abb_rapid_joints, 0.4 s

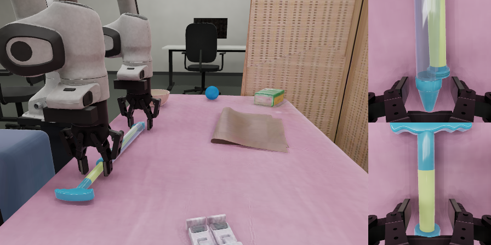R joints 18 5 3 -171 -2 176 69, 286 -131 24, 0 0 -100, -100 0 0, 44. L joints -8 6 -6 -170 6 176 27, 297 167 21, 0 0 -100, -100 3 0, 50. Camera 555 -628 313, -14 94 -33, 99 15 0
T_ROB_R: MoveAbsJ [18.4,5.5,3.2,-170.7,-2.4,176.2,68.8], vmax, fine, tool0;
T_ROB_R: g_MoveTo 43.8;
T_ROB_L: MoveAbsJ [-7.8,5.9,-6.0,-170.4,6.4,176.1,27.2], vmax, fine, tool0;
T_ROB_L: g_MoveTo 50.2;

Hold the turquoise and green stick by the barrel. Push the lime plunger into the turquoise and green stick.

T_ROB_R: MoveAbsJ [17.4,-3.8,5.7,-172.1,2.7,168.4,65.3], vmax, fine, tool0;
T_ROB_R: g_MoveTo 85.0;
T_ROB_L: MoveAbsJ [-5.2,-3.2,-11.5,-171.9,-2.5,168.6,33.2], vmax, fine, tool0;
T_ROB_L: g_MoveTo 85.0;
